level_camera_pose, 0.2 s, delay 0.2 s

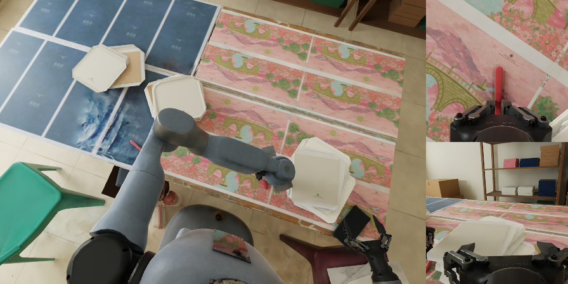R 514 807 -28, -9 26 96, 100 1 9, 103. L 232 982 143, 6 99 10, 97 -8 22, 13. Camera 994, 1 96 29, 100 -1 0
R629702243491526596600501509103 L558745286506599510597492522013

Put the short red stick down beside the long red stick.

L558741286506599510597492521008
